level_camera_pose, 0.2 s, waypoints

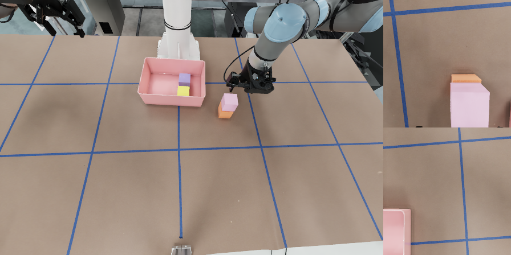R -378 342 473, 0 100 0, -100 0 2, 88. L 234 514 408, 1 99 10, -100 0 3, 87. Camera 698, 4 91 41, 100 -5 0
R406585368500600500400500502088 L558628352501599510400500503087

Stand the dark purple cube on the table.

L562625353501599510400500503088
